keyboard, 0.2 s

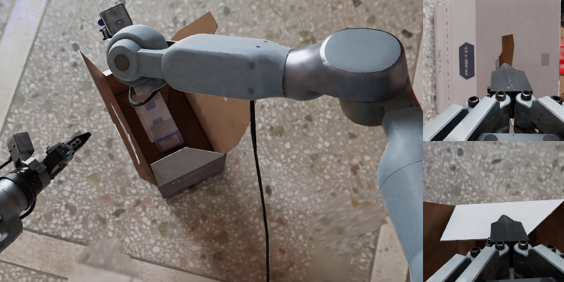R -166 1120 451, -17 92 34, 89 0 45, 0. L -235 1057 273, 50 55 67, 53 -80 27, 0. Camera 1329, 0 97 24, 100 0 0

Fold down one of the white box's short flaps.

R> d8 f17 s16
